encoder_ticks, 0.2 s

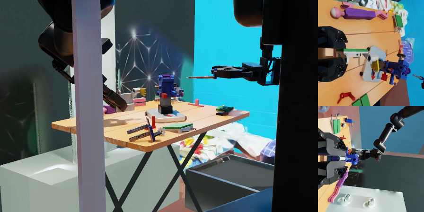R joints -28 -57 95 -68 -45 -75 20, 295 -152 153, 35 94 3, 93 -35 12, 11. L joints -33 48 -55 -75 16 -5 -59, 418 169 50, 1 -72 -69, -100 1 -2, 20. Camera -696 858 311, 78 -60 -20, -61 -79 0
1731,1404,3133,1273,1535,1199,2275,11,1672,2598,1428,1195,2227,1997,1379,20

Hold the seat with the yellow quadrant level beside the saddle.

1732,1400,3130,1270,1538,1200,2267,0,1687,2648,1441,1096,2229,2007,1414,0
